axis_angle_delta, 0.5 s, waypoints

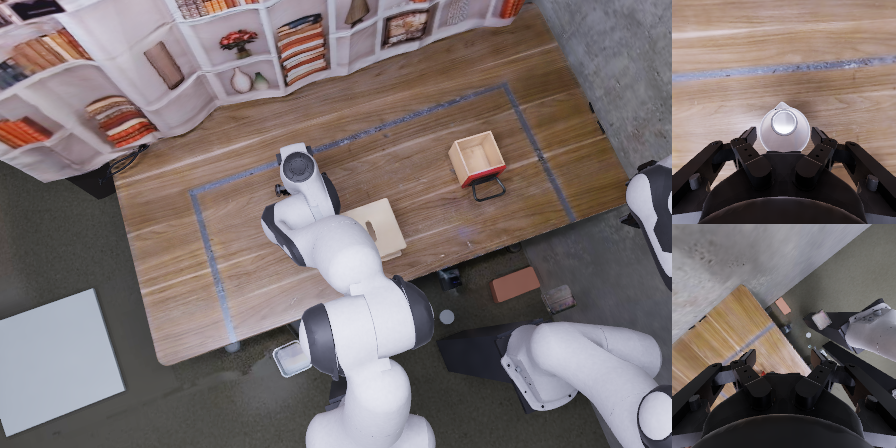R 267 -496 309, 0 0 -100, -79 62 1, 85. L 634 192 95, 19 -2 -98, -9 -100 1, 85. Camera 188 254 1396, 23 -9 -97, -34 -94 0

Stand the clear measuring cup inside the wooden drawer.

right position: 0.0 0.0 0.1; rotation: -0.67 -0.74 -0.05 0.3
left position: 0.5 -0.1 -0.5; rotation: 0.26 0.92 -0.28 1.2; gripper: 8.5
